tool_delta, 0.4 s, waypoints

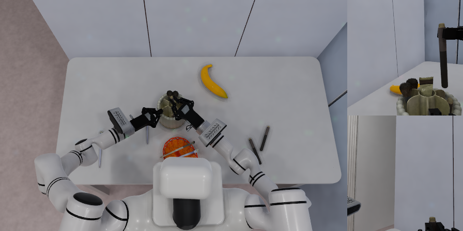R -2 1022 442, -71 -5 70, 70 -7 71, 11. L -52 1143 444, 79 25 56, 57 0 -82, 0. Camera 1269, 0 94 35, 100 0 0

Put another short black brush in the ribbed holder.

R459501493500500500489 L496501500500499500500
